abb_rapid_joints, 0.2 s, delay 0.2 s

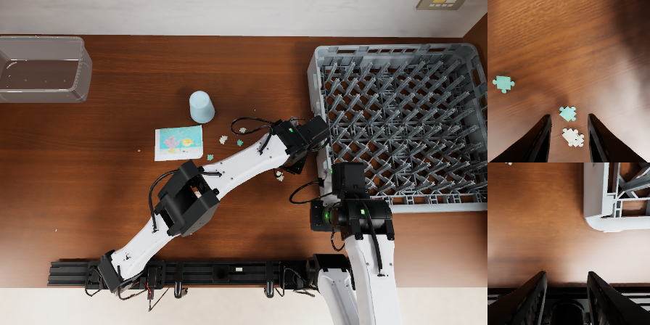R joints 0 51 44 -76 0 0, 139 -250 128, 14 -1 -99, -2 -100 1, 37. L joints -56 142 124 -63 -5 -32, 308 -171 37, 16 -8 -98, -39 -92 2, 33. Camera 32 -45 885, 30 -1 -95, 0 -100 1
T_ROB_R: MoveAbsJ [-0.3,50.9,44.5,-75.7,0.2,0.0], vmax, fine, tool0;
T_ROB_R: g_MoveTo 37.1;
T_ROB_L: MoveAbsJ [-55.7,142.2,124.2,-62.8,-5.3,-32.5], vmax, fine, tool0;
T_ROB_L: g_MoveTo 33.3;

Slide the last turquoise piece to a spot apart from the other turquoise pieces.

T_ROB_R: g_MoveTo 36.4;
T_ROB_L: MoveAbsJ [-56.3,142.5,123.8,-63.4,-6.3,-33.5], vmax, fine, tool0;
T_ROB_L: g_MoveTo 33.6;
